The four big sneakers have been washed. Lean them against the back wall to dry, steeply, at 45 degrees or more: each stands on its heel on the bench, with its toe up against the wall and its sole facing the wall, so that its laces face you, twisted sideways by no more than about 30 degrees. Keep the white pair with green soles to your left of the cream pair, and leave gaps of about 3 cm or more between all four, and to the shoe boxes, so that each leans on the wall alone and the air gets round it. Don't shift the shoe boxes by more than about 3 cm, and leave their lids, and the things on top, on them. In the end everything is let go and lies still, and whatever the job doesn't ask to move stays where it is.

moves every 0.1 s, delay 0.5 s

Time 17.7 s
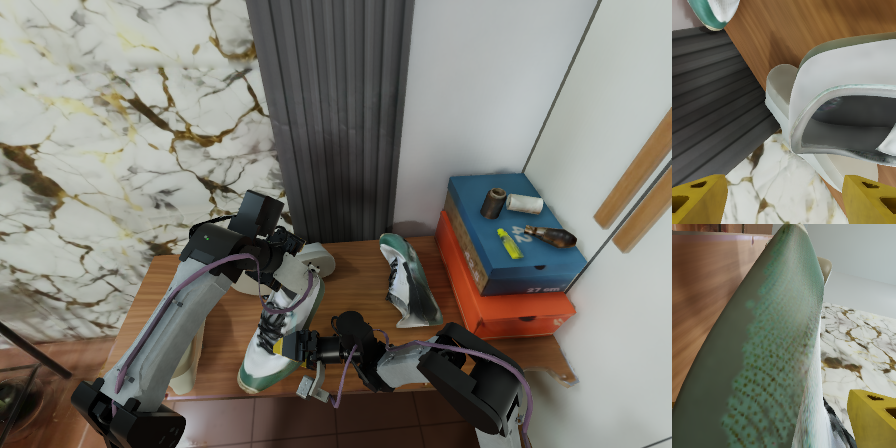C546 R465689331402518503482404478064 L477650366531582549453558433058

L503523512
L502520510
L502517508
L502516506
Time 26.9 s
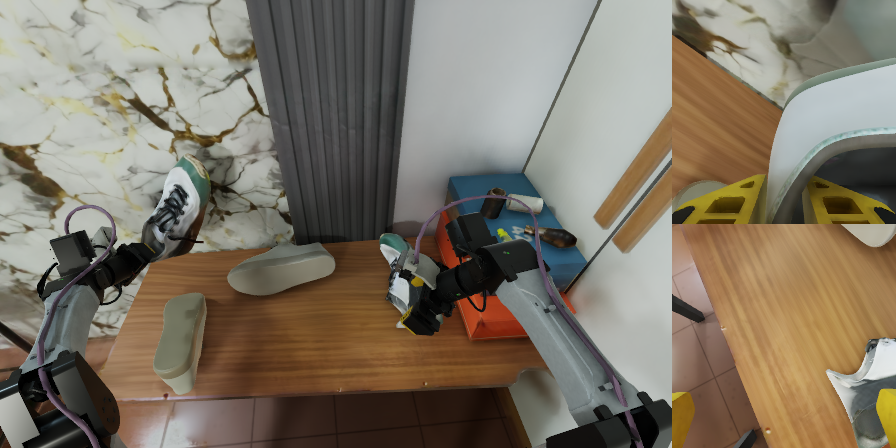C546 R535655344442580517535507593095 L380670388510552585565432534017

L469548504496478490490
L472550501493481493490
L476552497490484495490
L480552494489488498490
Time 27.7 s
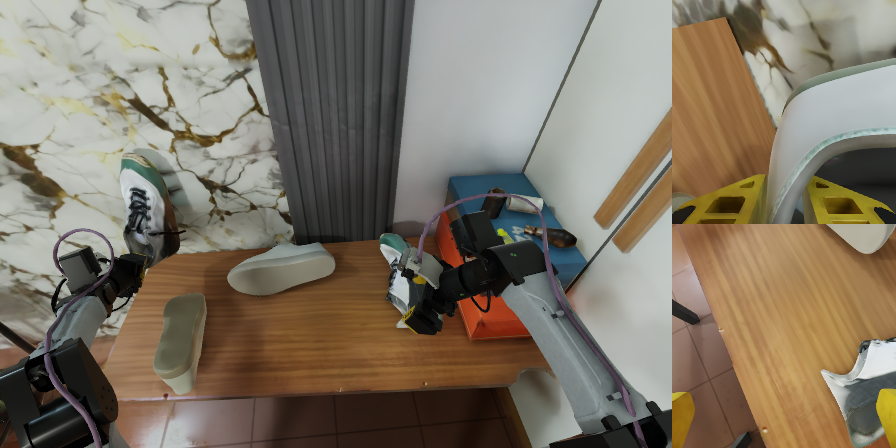C546 R535653343442579519536504593095 L371683391498551586522417550017

L490554484484495502490
L490557482483495501490
L491559480483495501490
L492558478483496501490
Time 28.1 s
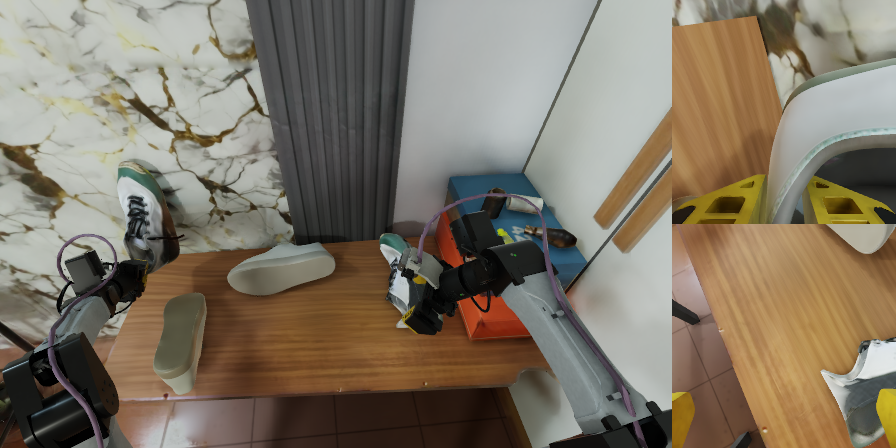C546 R535653343442579519536504593095 L369690390496556583515419556017

L493555478484496502490
L493554478484497502490
L493550479485497502490
L493542485484498503490
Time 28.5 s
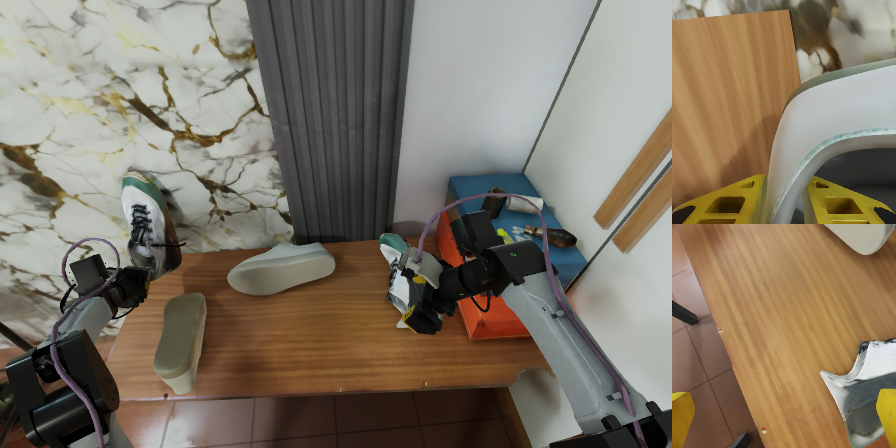C546 R535653344442579520536503593095 L369697388496563578511423563017

L493536489483498504490
L491532492482498504490
L491527494484498505490
L491524496487498505490
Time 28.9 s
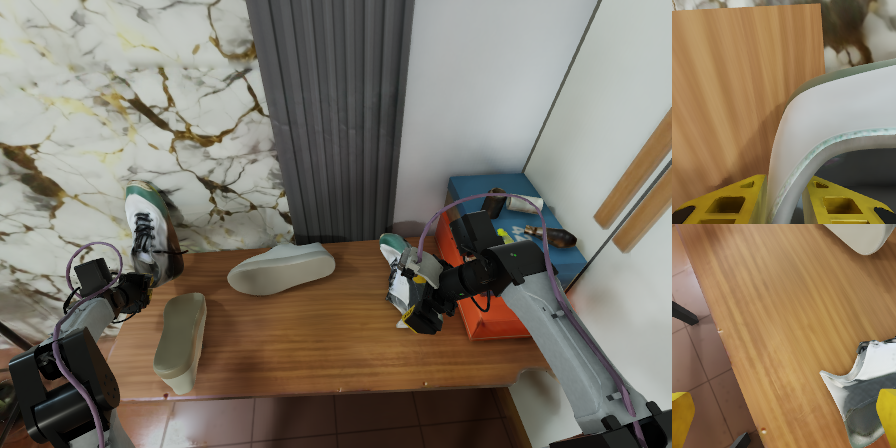C546 R535653344442579520536503593095 L369702386496567574509427567017

L490522498489498506490
L490523499491498506490
L489524499492498507490
L489524500494498507490
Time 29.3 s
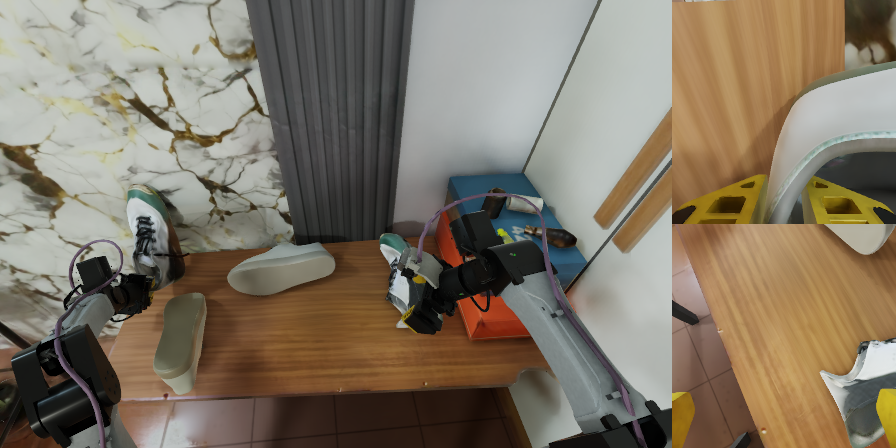C546 R535653344442579519536503593095 L370705385498573568507432573017

L489524500494498507490
L489524500494498507490
L489524500494498507490
L489524500494498507490
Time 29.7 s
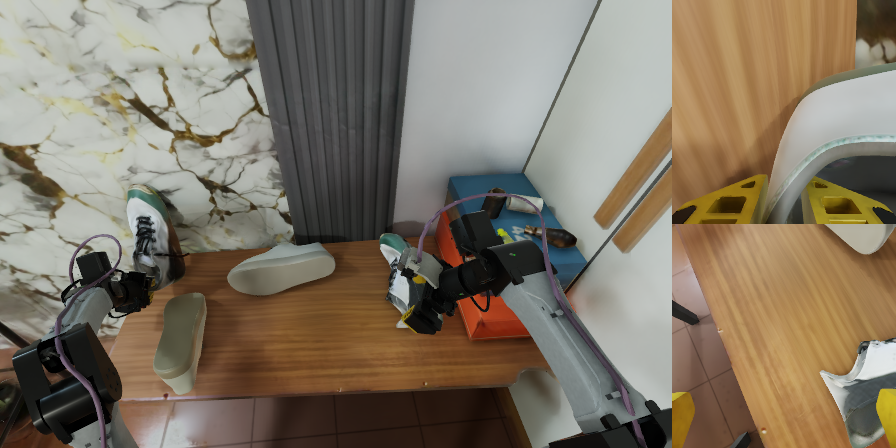C546 R535653344442579519536503593095 L370704384499577564507436577016

L489524500494498507490
L489524500494498507490
L489524500494498507490
L489524500494498507490
L489524500494498507490
L489524500494498507490
L500500500500500500490
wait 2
L496502500
L494502499499499504490
L494502499499499504490
L492503492500498507490
